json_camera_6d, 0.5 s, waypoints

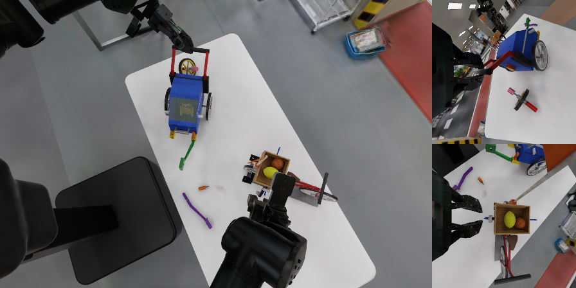R 146 184 710, 9 -4 99, 95 31 -8, 24. L -91 -350 794, 70 54 47, 12 -73 67, 16. Camera 899, 0 -24 -97
{"right": {"position": [0.146, 0.184, 0.710], "rotation": [0.305, -0.950, -0.067, 0.948, 0.310, -0.076], "gripper": 0.024}, "left": {"position": [-0.091, -0.350, 0.794], "rotation": [-0.708, 0.406, 0.578, 0.124, -0.734, 0.667], "gripper": 0.016}}

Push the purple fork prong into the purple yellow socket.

{"right": {"position": [-0.003, 0.253, 0.751], "rotation": [-0.170, -0.943, -0.285, 0.969, -0.212, 0.126], "gripper": 0.026}, "left": {"position": [-0.091, -0.350, 0.794], "rotation": [-0.708, 0.406, 0.578, 0.124, -0.734, 0.668], "gripper": 0.000}}
